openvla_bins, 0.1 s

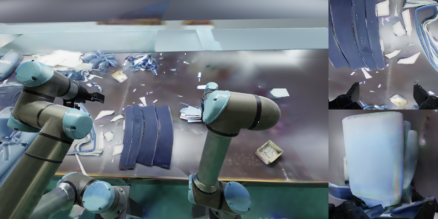R 311 53 1109, 1 65 76, -28 73 -62, 83. L -348 -41 673, 3 18 98, -100 1 3, 88. Camera 915, -2 -65 -76

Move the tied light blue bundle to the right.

128 126 124 127 128 128 122 128 128 128 128 128 128 255
